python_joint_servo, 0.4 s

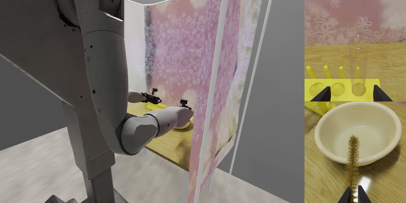R joints 12 -20 4 93 -8 -20 30, 527 -214 166, 69 51 -52, 54 -84 -11, 8. L joints 12 3 -11 -61 5 3 -1, 729 142 144, 93 -12 -35, -14 -99 -1, 44. Torso joints -101. Base. Camera -283 -677 610, 70 63 -34, 67 -75 0
right.servo_j([0.206, -0.346, 0.074, 1.621, -0.147, -0.349, 0.529])
right.gripper.move(0.008)
left.servo_j([0.205, 0.050, -0.191, -1.073, 0.085, 0.058, -0.017])
left.gripper.move(0.044)
torso.move(-0.101)
base.move(0.000, 0.000, 0.000)

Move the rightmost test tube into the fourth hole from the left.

right.gripper.move(0.000)
left.servo_j([0.253, 0.039, -0.191, -1.020, 0.085, 0.045, -0.019])
left.gripper.move(0.045)
base.move(0.000, 0.000, -0.001)
